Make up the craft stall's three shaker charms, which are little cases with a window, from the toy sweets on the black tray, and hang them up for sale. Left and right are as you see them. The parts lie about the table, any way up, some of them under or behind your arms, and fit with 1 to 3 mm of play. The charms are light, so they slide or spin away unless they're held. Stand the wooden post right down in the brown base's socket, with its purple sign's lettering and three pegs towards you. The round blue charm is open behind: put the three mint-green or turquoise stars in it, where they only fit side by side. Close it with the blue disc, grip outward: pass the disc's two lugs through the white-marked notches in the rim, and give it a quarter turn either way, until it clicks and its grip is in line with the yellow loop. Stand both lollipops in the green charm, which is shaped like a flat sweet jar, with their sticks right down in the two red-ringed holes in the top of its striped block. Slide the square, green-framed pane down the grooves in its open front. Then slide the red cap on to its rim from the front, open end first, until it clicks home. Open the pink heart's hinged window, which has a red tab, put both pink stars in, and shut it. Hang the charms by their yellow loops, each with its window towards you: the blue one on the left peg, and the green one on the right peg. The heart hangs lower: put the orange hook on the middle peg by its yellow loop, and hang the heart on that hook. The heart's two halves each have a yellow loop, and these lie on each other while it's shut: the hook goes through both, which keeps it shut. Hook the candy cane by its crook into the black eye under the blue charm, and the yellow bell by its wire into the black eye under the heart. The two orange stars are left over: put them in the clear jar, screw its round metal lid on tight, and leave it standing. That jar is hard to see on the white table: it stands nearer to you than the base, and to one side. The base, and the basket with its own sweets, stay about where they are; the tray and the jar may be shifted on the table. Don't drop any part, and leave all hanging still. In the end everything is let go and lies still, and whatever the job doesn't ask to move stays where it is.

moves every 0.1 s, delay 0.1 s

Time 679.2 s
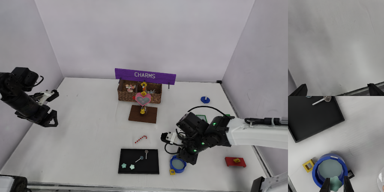C542 R540657336470594516541497591016 L407631355509597525594500466084

R502500492496499501500
R501500495497500501500
R500501497
hold
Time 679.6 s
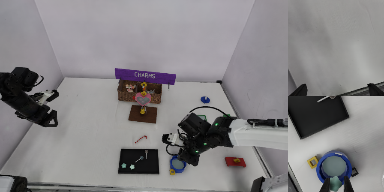C542 R541657334469594513540501592016 L407631355509597525594500466084

hold
hold
hold
R496509499
R493516499
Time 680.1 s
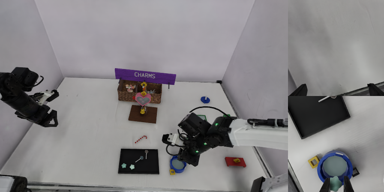C542 R541657334469594512540501592016 L407631355509597525594500466084

R490519499500500500500
R489520502
R488517503
R489514504503500502500
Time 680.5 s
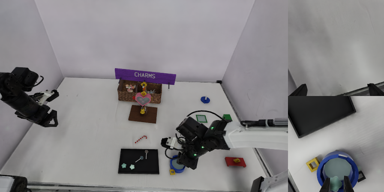C542 R540663333470595511540502592016 L407631355509597525594500466084

R490511504502500502500
R491510504
R492510505
R494511504
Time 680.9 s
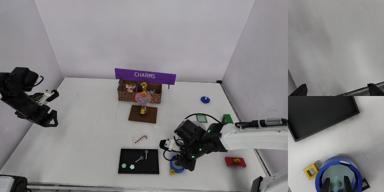C542 R539666333469595511539502592016 L407631355509597525594500466084

R495511503
R495508503
R495505503
R495503503
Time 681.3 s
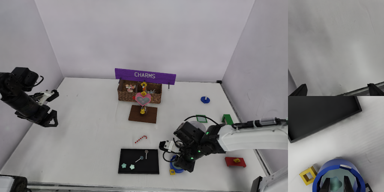C542 R539668333469595511539502592016 L407631355509597525594500466084

R495503502
R496503502
R496503502
R497503501
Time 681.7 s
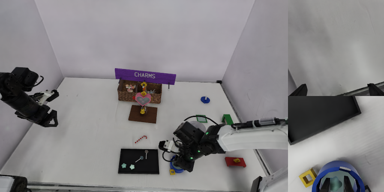C542 R538669333469594511539502592016 L407631355509597525594500466084

R498501501
hold
hold
hold
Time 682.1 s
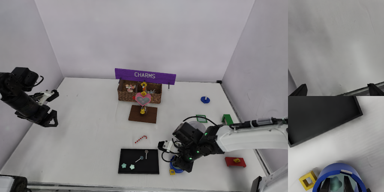C542 R537669333468594512539502592016 L407631355509597525594500466084

hold
R500500501501500500514
hold
hold
R500500499500500500490
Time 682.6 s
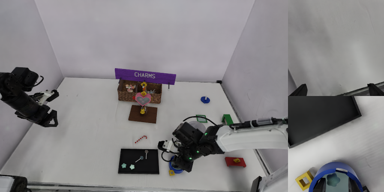C542 R537669334468594512540501592030 L407631355509597525594500466084

R501500499500500500490
R501500499500500500493
hold
hold
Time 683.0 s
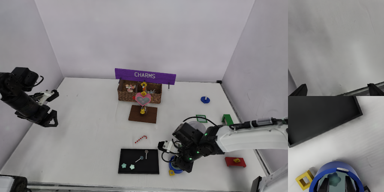C542 R538669333469594512539501592020 L407631355509597525594500466084

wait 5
R499488501
R498476501
R487470500
R473467500
R461475499500501500500
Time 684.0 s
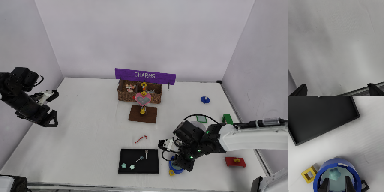C542 R534663333467593513539501592020 L407631355509597525594500466084

R458487497499502498500
R459497497498503496500
R473500499498504496500
R471497500499504497500
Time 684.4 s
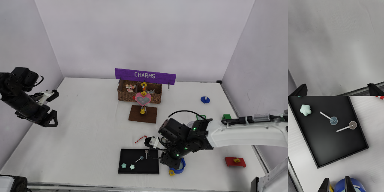C542 R522660331467594512538501593020 L407631355509597525594500466084

R467495501499504498500
R457495500500503498500
R467497499
R469497499500503498500
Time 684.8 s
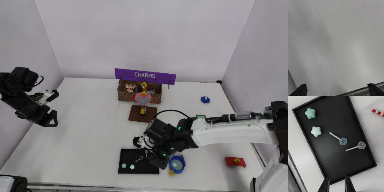C542 R509659330468594512539501592020 L407631355509597525594500466084

R468497500500503498500
R460495501500503498500
R467497500
R475499499499502497511
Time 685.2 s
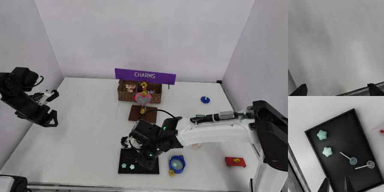C542 R500658330467594513540501592020 L407631355509597525594500466084

R481499500499502497511
R481499500500502497507
R482499500
R486500499
